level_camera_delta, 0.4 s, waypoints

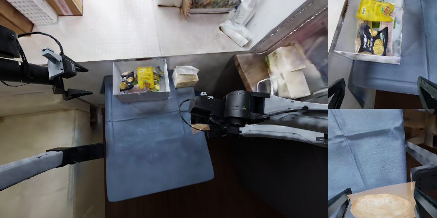R 211 456 47, 4 100 -2, 100 -4 -5, 82. L -294 357 188, 61 75 25, 26 11 -96, 97. Camera 569, 6 98 21, 100 -6 0

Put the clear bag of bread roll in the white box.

R494479503502500505498 L500500500499500501501
